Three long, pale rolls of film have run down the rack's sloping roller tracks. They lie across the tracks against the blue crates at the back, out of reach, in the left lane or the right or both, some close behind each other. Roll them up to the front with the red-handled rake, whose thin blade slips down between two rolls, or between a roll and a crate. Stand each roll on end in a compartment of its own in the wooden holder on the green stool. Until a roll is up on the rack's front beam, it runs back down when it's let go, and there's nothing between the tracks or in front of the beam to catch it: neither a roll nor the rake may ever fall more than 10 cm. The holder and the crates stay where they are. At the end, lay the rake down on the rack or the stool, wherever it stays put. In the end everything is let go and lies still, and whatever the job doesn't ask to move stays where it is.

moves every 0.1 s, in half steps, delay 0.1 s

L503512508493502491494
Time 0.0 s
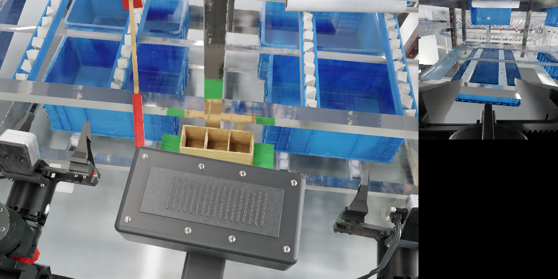C565 R568642302520506598402504520086 L441639325516499599401503516085

L508524515484504484494
L513536520476504475490
L516536524475504469493
L516534526475504465490
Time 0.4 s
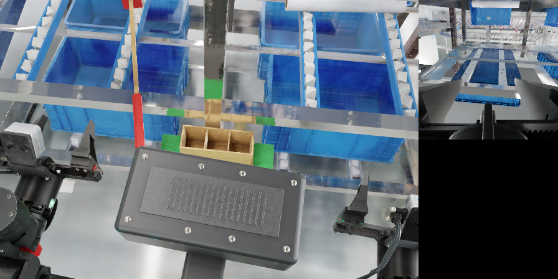C565 R568642302520506598402504520086 L443649329520515597403520516073

L518534526475504465493
L520534525475504465490
L520536525475502465493
L520538527475502465490
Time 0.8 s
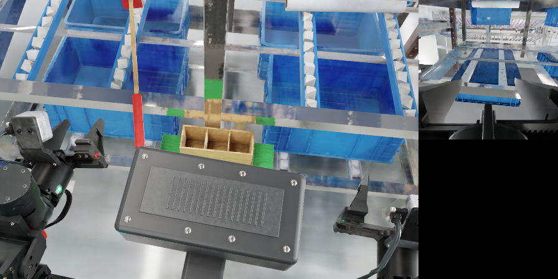C565 R568642302520506598402504520086 L446658333526530592410542512061

L520540527475502465493
L524544529475500465490
L525546531475500465493
L525552535477500469495
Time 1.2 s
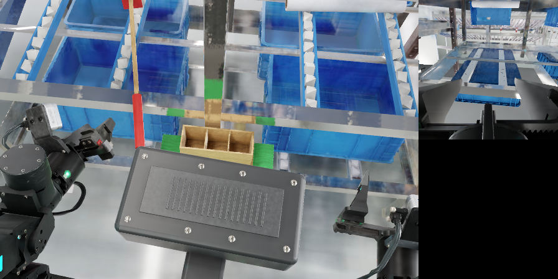C565 R568642302520506598402504520086 L450668337532541585419559502050

L525554535480500471500
L516530524489500479500
L516528526494500485500
L516538528494500487500
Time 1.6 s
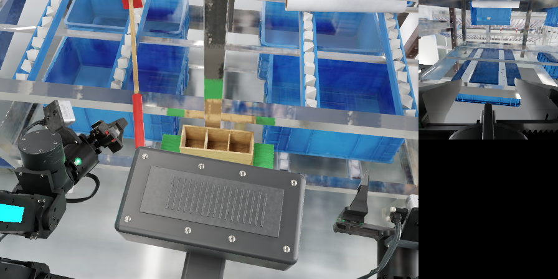C565 R568642302520506598402504520086 L454677342539545580428570495049

L516544524492500489500
L513532520497500492500
L511524519
L508522515
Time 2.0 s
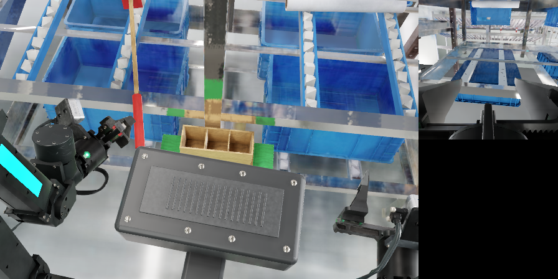C565 R568642302520506598402504520086 L456686346541548578432573491049

L506518511
L503516508
L503514508
L503514508500498498500
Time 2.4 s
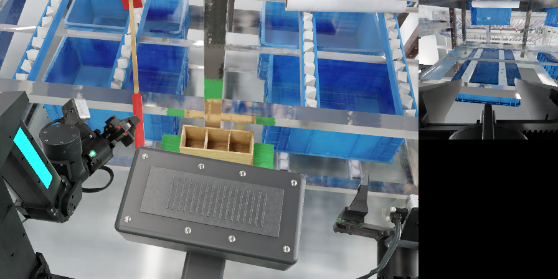C565 R568642302520506598402504520086 L458689348541547578433573492049

L501514506
L501514506
L500510502
L500506500
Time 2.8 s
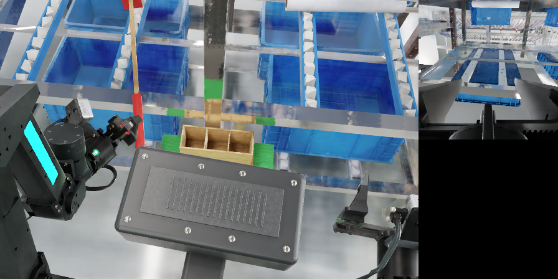C565 R568642302520506598402504520086 L458691349541547578433574491049

L498504498
L498504498
L498504498
L498504498
hold
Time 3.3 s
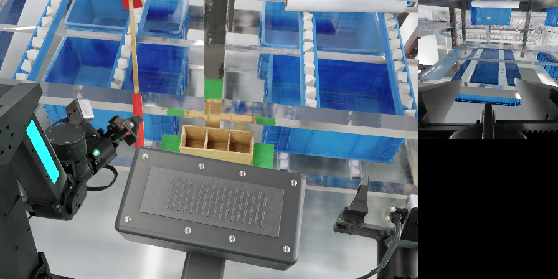C565 R568642302520506598402504520086 L458691349541547578433574491049

hold
hold
hold
L501520504
L501538508498500500500
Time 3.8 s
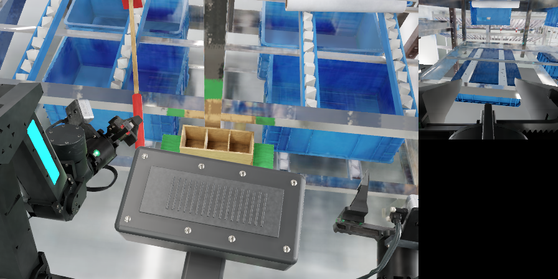C565 R568642302520506598402504520086 L458692350541547578433574491049

L506548515
L509546523500500498500
L514534530
L517524534
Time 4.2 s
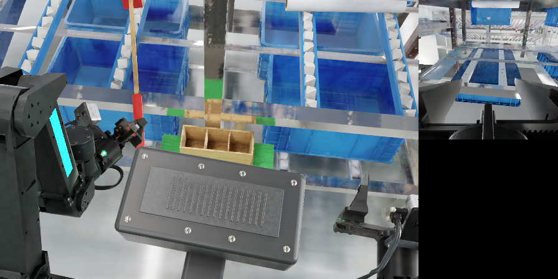C565 R568642302520506598402504520086 L460701354541547578433574490049

L513512520500500500460
L502510502496498501460
L499506496498498500465
L497506496498498500481
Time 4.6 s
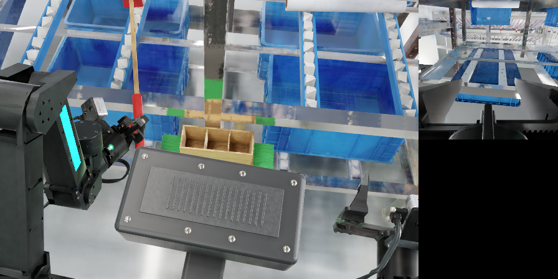C565 R568642302520506598402504520086 L461702357541546578434574491020

L498506498498500500481
L498506498496500501481
L499478496
L501452496
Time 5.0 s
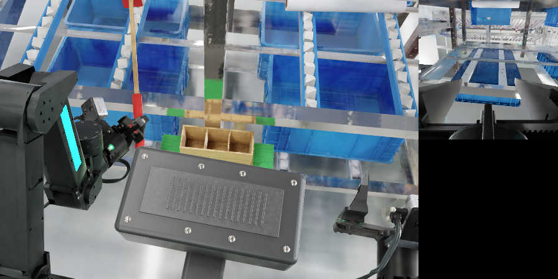C565 R568642302520506598402504520086 L461700356541548577433574489020

L483428510500504500490
L467422521500506500490
L451438525498510500490
L447460524496514501490
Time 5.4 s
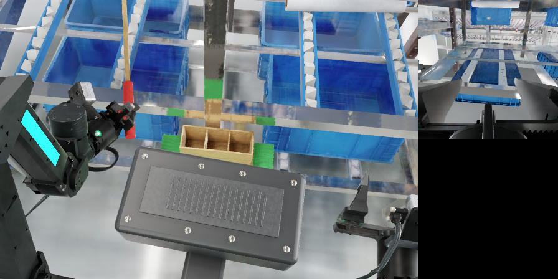C565 R568642302520506598402504520086 L455688360542548577434574490020

L452472521496516503490
L453472525498516502490
L450470529498518500490
L448472530498518500490
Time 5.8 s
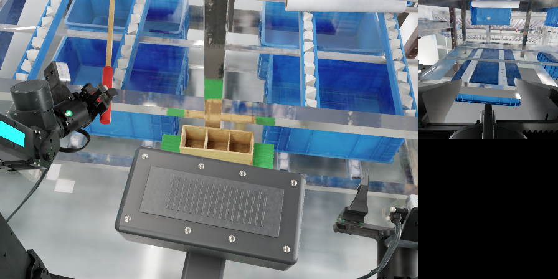C565 R568642302520506598402504520086 L445683365547551572433574492020

L446476532500518500490
L446480534500518500490
L446482534500518498490
L451486539500518498490
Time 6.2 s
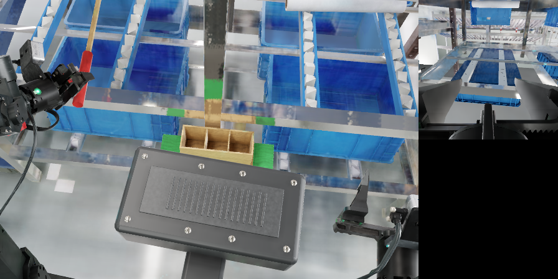C565 R568642302520506598402504520086 L433680372552553567432573495020

L456490545500516498490
L462492542500516498490
L476492528500512498490
L490496526502510498490
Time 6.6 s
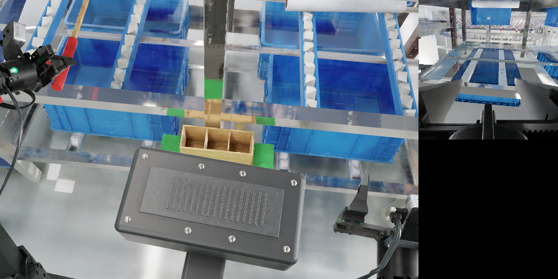C565 R568642302520506598402504520086 L423680380557555562432573497020

L498498531502506498490
L501498532504506497490
L502496528504506497490
L501496522504504497490
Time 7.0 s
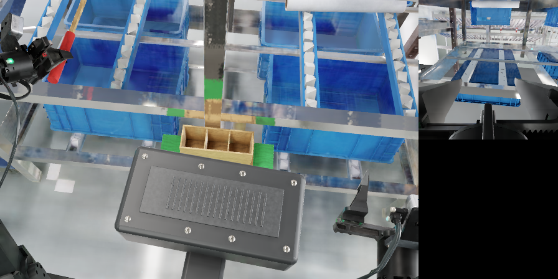C565 R568642302520506598402504520086 L423681385558555560432574497020

L503496520504504497490
L505494520504504497490
L503494520
L503494518
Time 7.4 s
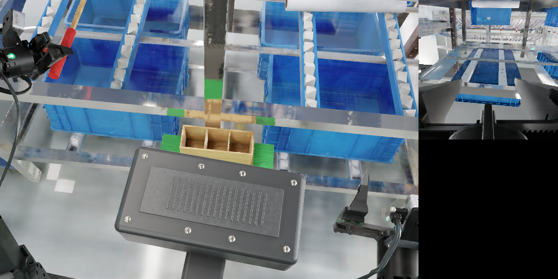C565 R568642302520506598402504520086 L422682388558555560432574498020

L502494514
L503494510
L503492508
L503492506
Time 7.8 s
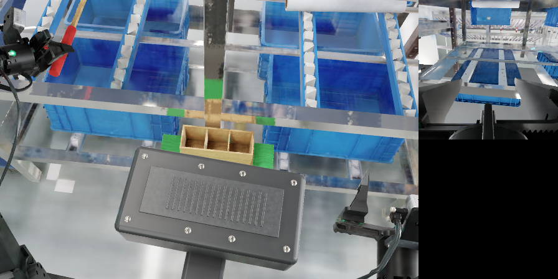C565 R568642302520506598402504520086 L422682389558555560432574498020

L503492506
L503492506
L503492506
L503492504
L502494502
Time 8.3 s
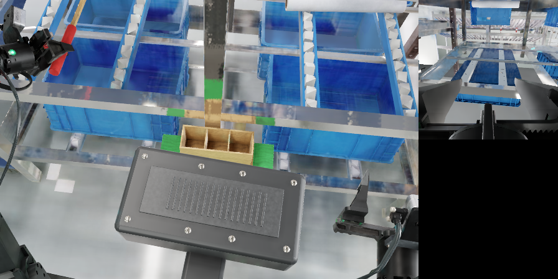C565 R568642302520506598402504520086 L423682389559554560433574499020

L500496502
hold
hold
hold
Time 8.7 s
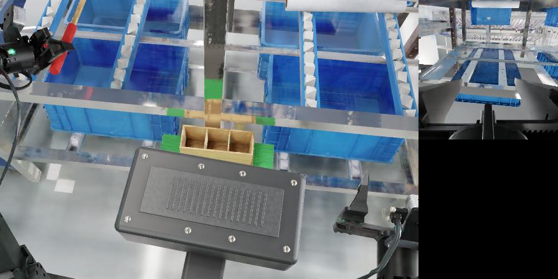C565 R568642302520506598402504520086 L423681389559554560433574500020

hold
L505512493498502502490
L508522487496504503490
L508522487
L504520487496502503490
L501520490
L499522490496500503490
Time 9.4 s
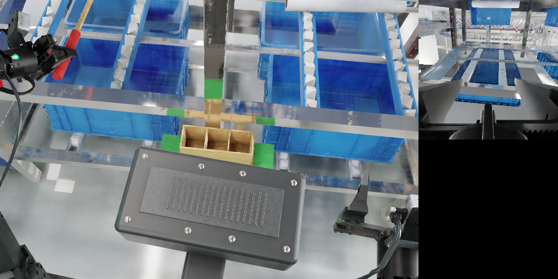C565 R568642302520506598402504520086 L424685387560555558433574500020

L497520490
L497516490494498503490
L497516490495498505490
L495518491493498505490
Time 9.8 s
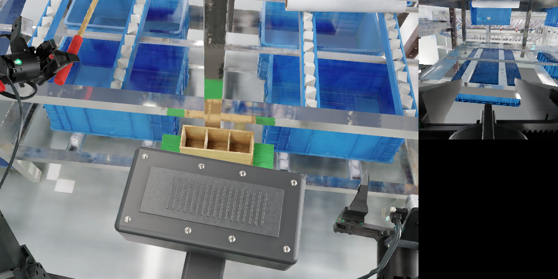C565 R568642302520506598402504520086 L424687386560556557432574499020

L495518491492498503490
L497516490492498503490
L497508494
L495504497
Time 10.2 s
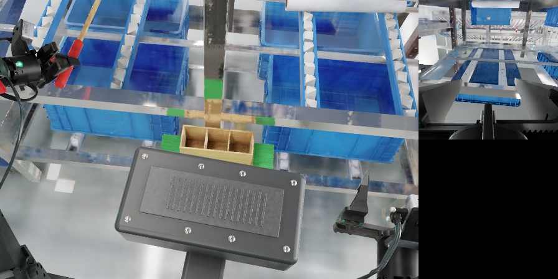C565 R568642302520506598402504520086 L424689385559558556432573496020

L497504496
L498504498
L498502498
hold
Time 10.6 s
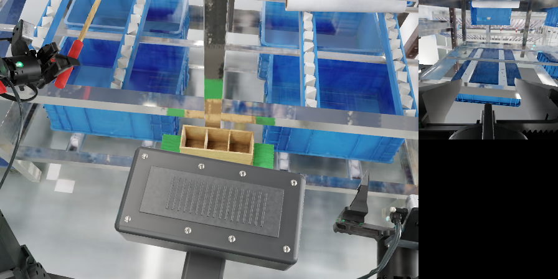C565 R568642302520506598402504520086 L424689385559559556432573496020

hold
hold
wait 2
L497494480
L493490463500500498490
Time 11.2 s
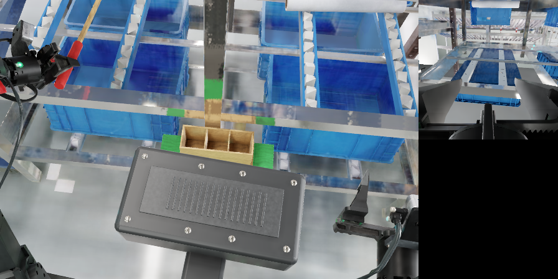C565 R568642302520506598402504520086 L424689384559559555431572495020

L488482445497502496490
L485478436
L490480445498502498490
L490480445498504498490
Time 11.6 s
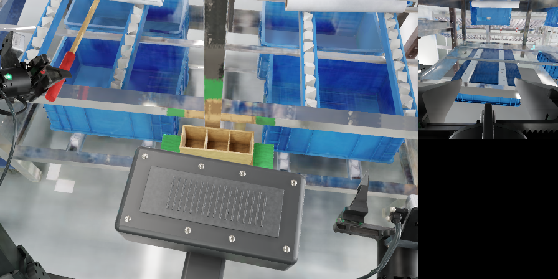C565 R568642302520506598402504520086 L421686373559560554432573493020

L487476437496506499490
L490478443495504497490
L491484441
L490486433500504498490
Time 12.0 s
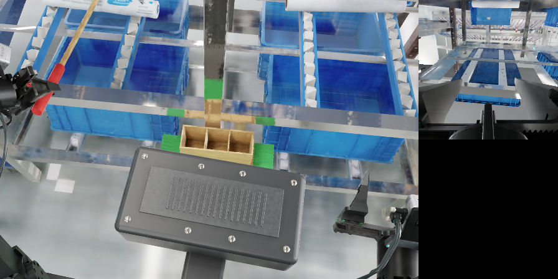C565 R568642302520506598402504520086 L418682363559562552431572492020

L493488440
L493488438
L494488432
L495488440
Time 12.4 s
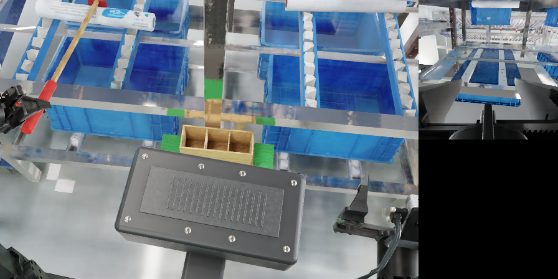C565 R568642302520506598402504520086 L415681350559563551431572493020

L495488440
L496488432
L497488440
L501488439
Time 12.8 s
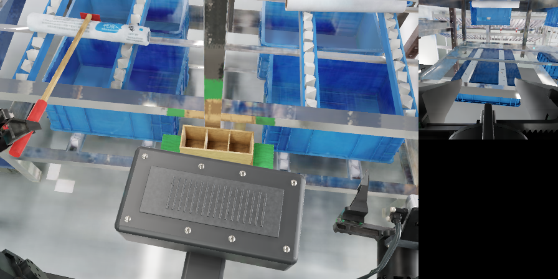C565 R568642302520506598402504520086 L413679338559563551431572493020

L502486431501500496490
L503486439
L505488439502500498490
L508488432502498498490
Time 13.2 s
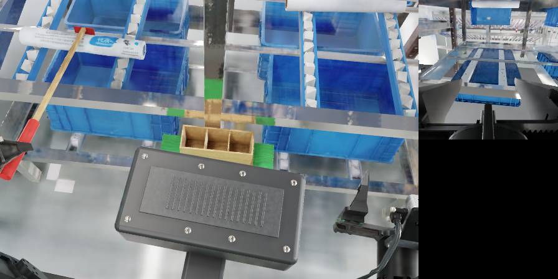C565 R568642302520506598402504520086 L413677325559562552431572492020

L508488440
L509488438502498498490
L510488430
L510488440
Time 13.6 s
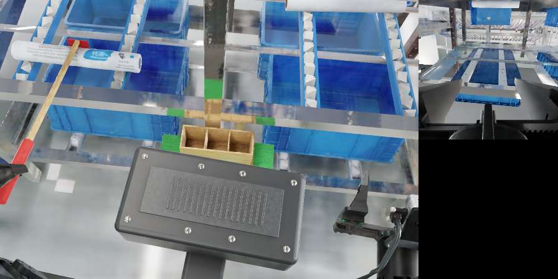C565 R568642302520506598402504520086 L413675313557562554431572490020

L510488446502500498490
L509488450
L509486452
L508488460
